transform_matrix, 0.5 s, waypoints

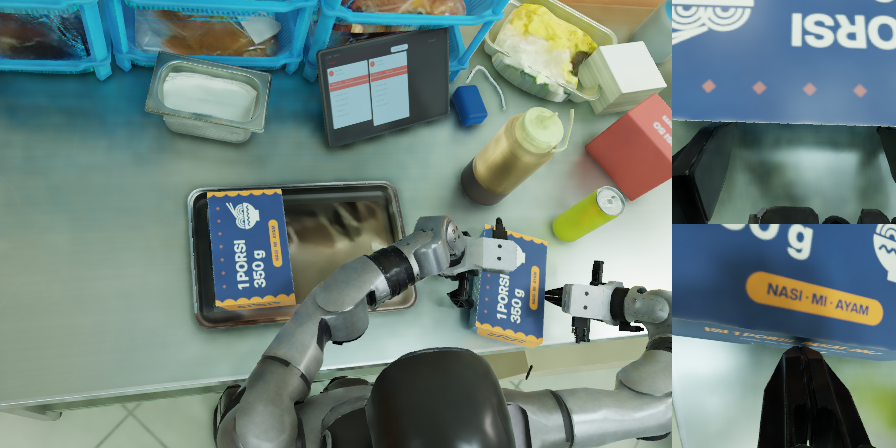R 196 -351 37, 34 43 -84, 94 -11 32, 0. L 228 -230 19, -19 -63 -75, -96 27 2, 80. Camera -3 194 849, 36 -23 -91, -7 -97 22
right matrix: -0.039 0.941 0.335 0.196 0.896 -0.115 0.428 -0.351 0.442 0.317 -0.839 0.037; gripper: 0.000
left matrix: -0.191 -0.963 -0.190 0.228 -0.727 0.269 -0.631 -0.230 0.659 0.018 -0.752 0.019; gripper: 0.080

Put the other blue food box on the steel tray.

right matrix: -0.097 0.932 0.348 0.207 0.873 -0.088 0.480 -0.327 0.478 0.350 -0.806 0.046
left matrix: -0.216 -0.948 -0.233 0.212 -0.685 0.317 -0.656 -0.248 0.696 0.017 -0.718 0.034; gripper: 0.081
